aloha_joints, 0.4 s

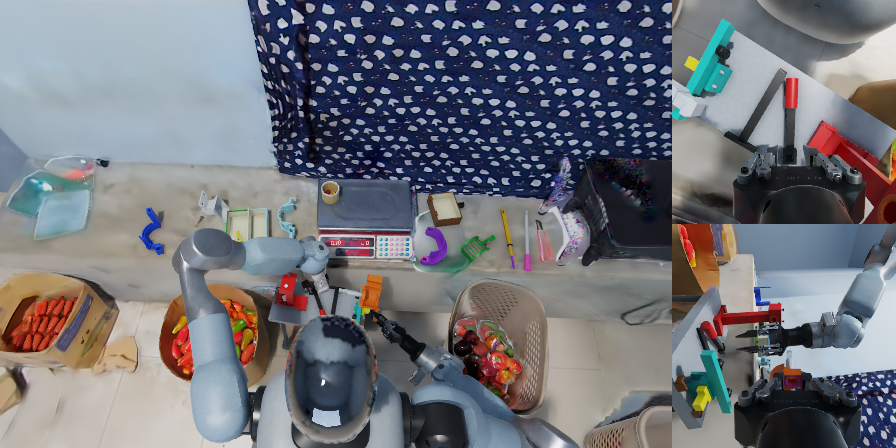R joints -71 35 -11 94 -63 16 51, 346 -111 73, 59 79 14, -2 -15 99, 22. L joints -39 -70 101 -89 -5 -1 50, 453 80 -27, 2 0 -100, -40 92 -1, 36. Camera -88 -12 1334, 52 2 -85, 4 -100 0
[-0.683, -1.220, 1.765, -1.554, -0.095, -0.010, 0.870, 0.35, -1.238, 0.610, -0.189, 1.648, -1.098, 0.287, 0.892, 0.21]

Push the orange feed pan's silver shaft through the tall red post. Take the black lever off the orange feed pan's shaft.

[-0.702, -1.283, 1.811, -1.740, 0.065, 0.373, 0.863, 0.35, -1.238, 0.610, -0.189, 1.648, -1.098, 0.287, 0.892, 0.00]
